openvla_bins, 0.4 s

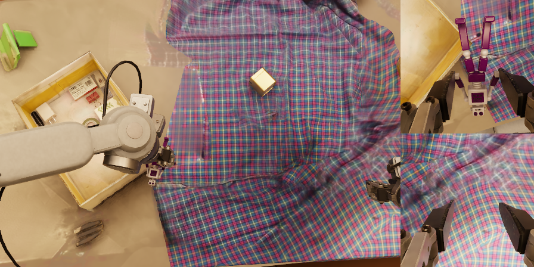R 402 110 1090, -3 -8 100, 100 -9 3, 51. L -100 64 1089, 6 24 97, 98 15 -10, 47. Camera 1238, 0 -23 -97

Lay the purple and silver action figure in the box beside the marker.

128 128 128 128 128 128 131 85 104 131 127 140 155 89
